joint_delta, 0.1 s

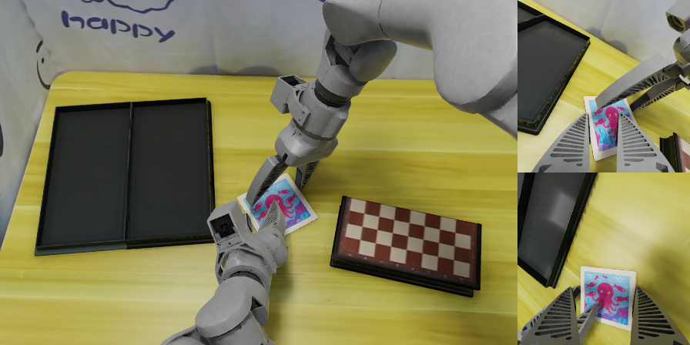R joints 28 -2 -151 -52 133 -53 30, 485 -34 32, -19 31 -93, 51 -78 -36, 103. L joints 99 -1 32 -124 -33 26 47, 439 -8 28, 77 -8 -64, 24 -89 40, 48. Camera 35 -16 861, 51 2 -86, 3 -100 0

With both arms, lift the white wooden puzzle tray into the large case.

R503498503490505501498495 L502495498497500509495501
